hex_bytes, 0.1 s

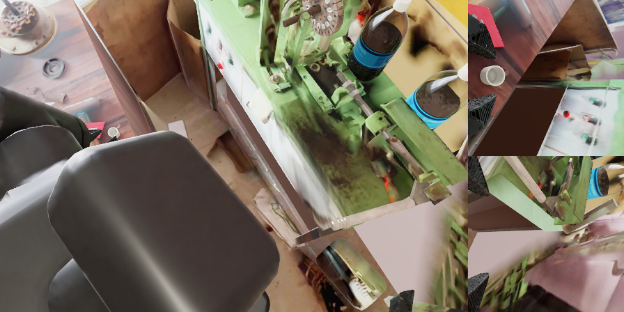R 382 676 -61, 48 61 64, 80 0 -60, 95. L -383 915 380, 30 58 76, 93 0 -37, 49. Camera 957, 0 95 32, 100 0 0

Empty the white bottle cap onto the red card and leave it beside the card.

80080080080080080000081A8047297F17007FC790
